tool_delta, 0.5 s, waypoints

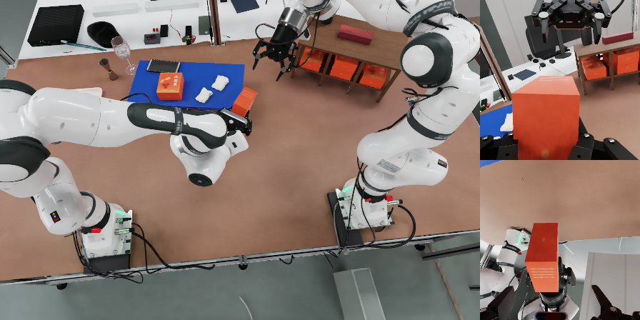R 72 752 694, -46 53 -71, 89 23 -40, 88. L -15 818 592, 32 31 90, 89 21 -39, 50. Camera 1136, -2 90 43, 100 2 0

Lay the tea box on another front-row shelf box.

R502495507500499501501 L500500500500500500461
